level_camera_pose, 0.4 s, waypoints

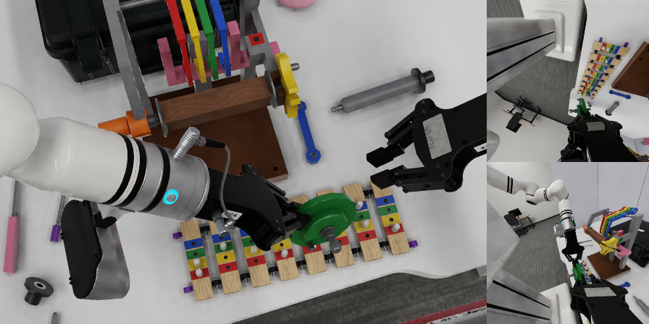R 136 593 208, -77 61 -19, -5 24 97, 20. L 52 639 171, 73 68 0, -33 36 87, 8. Camera 822, 0 94 34, 100 0 0
R534648302423561481495524597020 L513660293573568500467536587008

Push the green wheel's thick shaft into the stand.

R532650300426563475489525596020 L513660292573568498472533590000
